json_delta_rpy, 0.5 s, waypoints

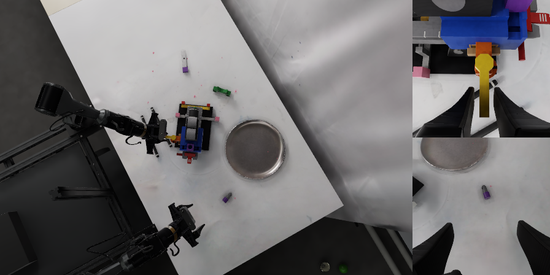R 233 -283 203, 67 3 -74, 6 -100 1, 77. L 265 56 99, 43 -29 -86, -57 -82 -1, 23. Camera 310 -223 1442, 8 14 -99, 88 -48 0

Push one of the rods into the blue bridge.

{"right": {"position": {"x": -4.4, "y": 0.0, "z": -8.0}, "rotation": {"roll": -0.1, "pitch": 2.1, "yaw": -0.2}, "grip": 0.78}, "left": {"position": {"x": -10.7, "y": 11.6, "z": 30.0}, "rotation": {"roll": 0.1, "pitch": 0.7, "yaw": 0.3}, "grip": 0.24}}
